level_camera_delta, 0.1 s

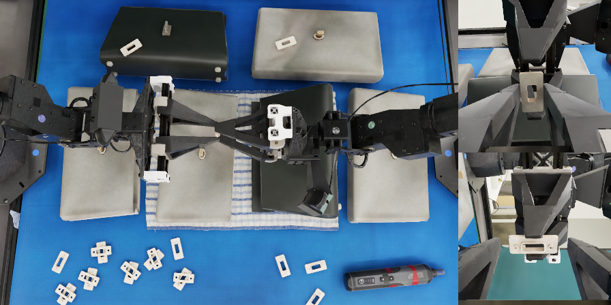R -12 578 151, -100 2 0, -2 -100 -1, 52. L -30 574 156, 100 3 -2, -2 1 -100, 16. Camera 778, -1 98 21, 100 1 0

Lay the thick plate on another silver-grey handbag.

R508502495500499495501 L494500499500501503484
